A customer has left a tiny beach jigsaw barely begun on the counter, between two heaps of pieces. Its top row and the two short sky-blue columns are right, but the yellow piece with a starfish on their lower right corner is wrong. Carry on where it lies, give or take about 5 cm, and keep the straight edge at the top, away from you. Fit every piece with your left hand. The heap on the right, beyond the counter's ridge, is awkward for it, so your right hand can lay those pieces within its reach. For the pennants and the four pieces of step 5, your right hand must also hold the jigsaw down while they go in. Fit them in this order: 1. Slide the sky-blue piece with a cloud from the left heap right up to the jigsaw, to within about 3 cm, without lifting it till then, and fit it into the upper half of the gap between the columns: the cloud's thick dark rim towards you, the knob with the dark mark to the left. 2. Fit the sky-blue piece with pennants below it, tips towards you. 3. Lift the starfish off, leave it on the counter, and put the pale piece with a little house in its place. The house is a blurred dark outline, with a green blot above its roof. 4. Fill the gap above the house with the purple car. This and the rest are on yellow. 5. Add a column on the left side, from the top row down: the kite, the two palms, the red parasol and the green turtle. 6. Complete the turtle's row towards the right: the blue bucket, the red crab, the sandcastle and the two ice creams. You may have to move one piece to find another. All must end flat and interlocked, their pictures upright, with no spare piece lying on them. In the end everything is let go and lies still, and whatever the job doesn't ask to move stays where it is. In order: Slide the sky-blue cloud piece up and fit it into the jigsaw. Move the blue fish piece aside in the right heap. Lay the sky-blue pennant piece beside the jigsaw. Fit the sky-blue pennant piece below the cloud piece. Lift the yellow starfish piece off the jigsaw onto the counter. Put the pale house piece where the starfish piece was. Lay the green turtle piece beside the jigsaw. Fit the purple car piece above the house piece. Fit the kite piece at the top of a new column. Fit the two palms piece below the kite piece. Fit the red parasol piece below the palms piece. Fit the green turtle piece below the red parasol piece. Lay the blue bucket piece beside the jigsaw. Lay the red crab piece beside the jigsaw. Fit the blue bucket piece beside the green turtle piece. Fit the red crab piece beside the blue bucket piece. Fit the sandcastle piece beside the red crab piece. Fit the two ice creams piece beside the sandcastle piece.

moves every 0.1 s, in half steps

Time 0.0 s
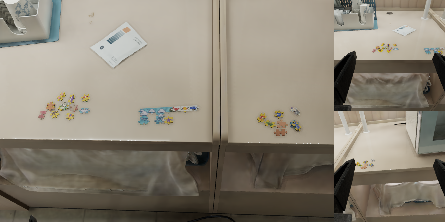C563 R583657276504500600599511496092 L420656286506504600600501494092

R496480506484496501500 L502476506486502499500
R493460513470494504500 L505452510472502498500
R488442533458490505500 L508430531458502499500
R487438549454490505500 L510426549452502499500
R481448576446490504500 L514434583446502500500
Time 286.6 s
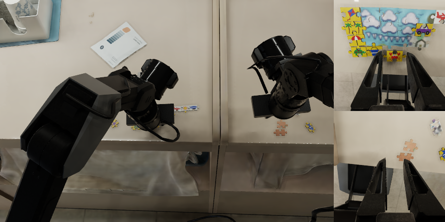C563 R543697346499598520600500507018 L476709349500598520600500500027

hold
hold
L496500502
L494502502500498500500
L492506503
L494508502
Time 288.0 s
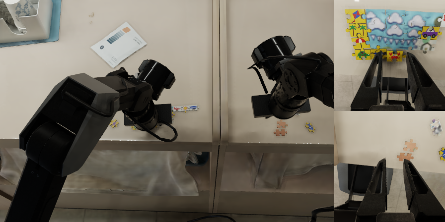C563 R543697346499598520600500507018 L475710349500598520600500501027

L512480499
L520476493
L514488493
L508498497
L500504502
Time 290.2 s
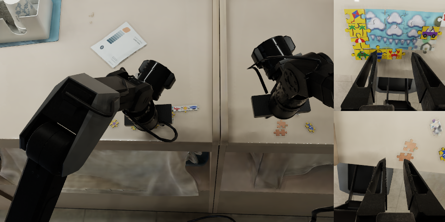C563 R543697346499598520600500507018 L475711349500598520600500501037

L500500500500500500490
L500500500500500500494
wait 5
L502492502
L504486504
L500490504500500500480
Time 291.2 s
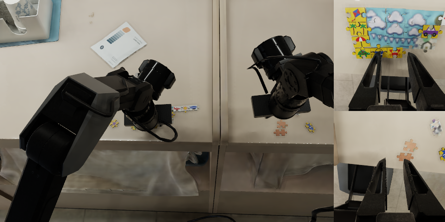C563 R543697346499598520600500507018 L475710349500598520600500501024

L500494506500500498479
L498504502500500500490
L500510500
L500514498
L502512500
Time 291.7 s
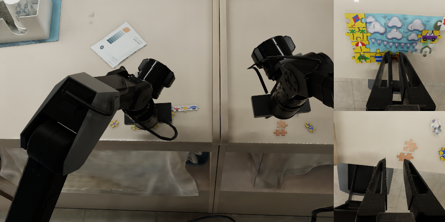C563 R543697346499598520600500507018 L475711350500598520600499501007

L502508498
L502506498
L502498500
L504490500
L503480484498500500527
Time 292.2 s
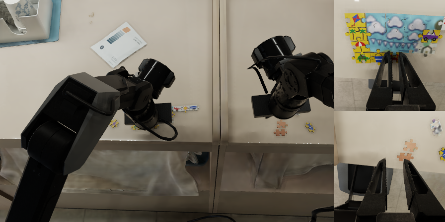C563 R543697346499598520600500507018 L475711350500598520600500501013

L504470468500500500527
L504474476502502500514
L507484487
L504494498
L502498498
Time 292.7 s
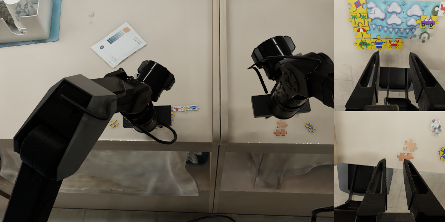C563 R543697346499598520600500507018 L475707347500598520600500501033

L504498498
L504496498
L504498498
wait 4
L484496507496518504489
L471492514495536508489
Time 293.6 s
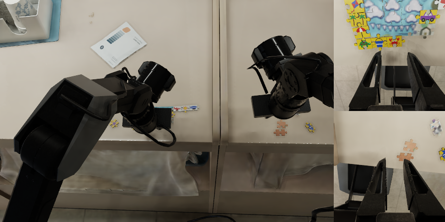C563 R543697346499598520600500507018 L474707346499598519599503489026

L452490524493550513494
L444490528493560513500
L432498529489570513500
L422500532487580515500
L416502532487582513500
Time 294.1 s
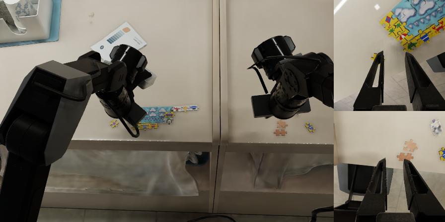C563 R543697346499598520600500507018 L459706353496599513568512428023

L416502528485582509500
L416500524484584505500
L416500524486584503500
L415500522488582501500
L417500518488582499500
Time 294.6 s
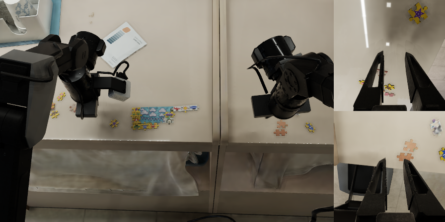C563 R543697346499598520600500507018 L439705358497600504490503401023

L417500514488584497500
L418500510490584495500
L426502507491574493500
L434502505491566491500
L444500502493556490500
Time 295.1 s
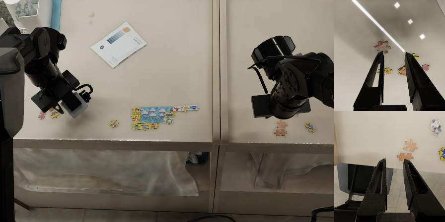C563 R543697346499598520600500507018 L421705360501600496425499434023

L452500499495546490500
L466510498498524494500
L476520500
L486522499
L488520497
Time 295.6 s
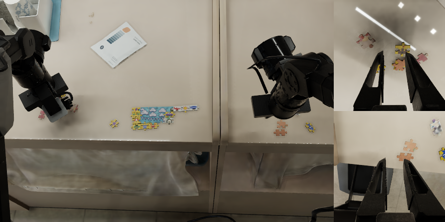C563 R543697346499598520600500507018 L415708360503600495415500447023

L490512499
L492506499
L496502500
L496502500
L496502500
L496502500
hold
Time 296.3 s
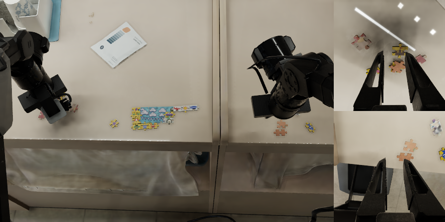C563 R543697346499598520600500507018 L414709360504600495416500446023

hold
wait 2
L494504496
L487510493
L490510495
L496506496
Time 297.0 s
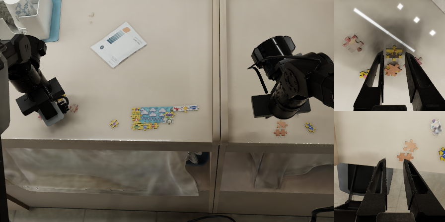C563 R543697346499598520600500507018 L413711359504600494416500446023

L500506500
L500508500
L500506500
L500508500
L500504500500500500491
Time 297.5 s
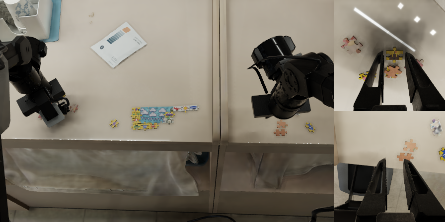C563 R543697346499598520600500507018 L413712360504600495416501446021

L502504500500500500491
L500504498498500500495
hold
L500496500
L500490500498500500506
L500482502
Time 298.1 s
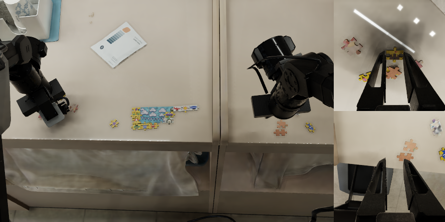C563 R543697346499598520600500507018 L413712359504600494416500446019

L500474504
L500480504
L500488502
L500492504
L500492504
L500492504
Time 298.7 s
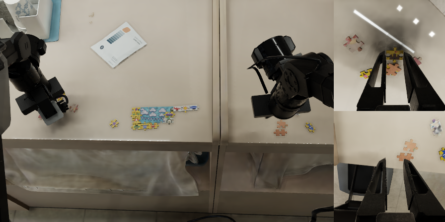C563 R543697346499598520600500507018 L413710359504600493416500446019

L500492502
L500492502
L500494502
hold
hold
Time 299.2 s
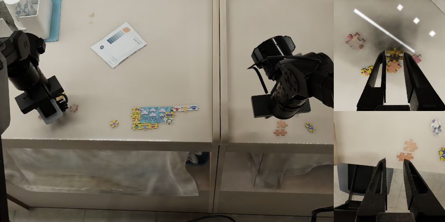C563 R543697346499598520600500507018 L413709359504600493416500446019

hold
L514492501500480504500
L530484504500462506500
L550484504502450506500
L563486506505440508500
L574494503505428508500
